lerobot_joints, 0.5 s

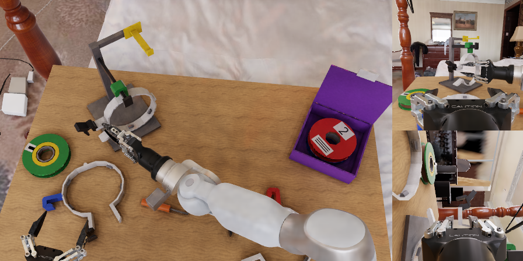R joints 9 80 -83 68 -10 -2 33, 584 263 208, 46 89 0, 0 0 100, 33. L joints 119 -75 -46 -132 -23 -10 4, 347 288 217, 99 -6 -10, -6 -100 4, 101. Camera 154 -41 1076, 47 8 -88, 16 -99 0
{"right_j1.pos": 9.2, "right_j2.pos": 79.5, "right_j3.pos": -82.6, "right_j4.pos": 68.3, "right_j5.pos": -10.4, "right_j6.pos": -2.4, "right_j7.pos": 32.6, "right_grip.pos": 33, "left_j1.pos": 118.8, "left_j2.pos": -74.8, "left_j3.pos": -45.7, "left_j4.pos": -132.1, "left_j5.pos": -22.8, "left_j6.pos": -9.6, "left_j7.pos": 3.8, "left_grip.pos": 100}

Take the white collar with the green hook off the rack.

{"right_j1.pos": 7.4, "right_j2.pos": 81.5, "right_j3.pos": -79.5, "right_j4.pos": 65.0, "right_j5.pos": -12.3, "right_j6.pos": -1.0, "right_j7.pos": 30.5, "right_grip.pos": 33, "left_j1.pos": 118.8, "left_j2.pos": -74.8, "left_j3.pos": -45.7, "left_j4.pos": -132.1, "left_j5.pos": -22.8, "left_j6.pos": -9.6, "left_j7.pos": 3.8, "left_grip.pos": 100}
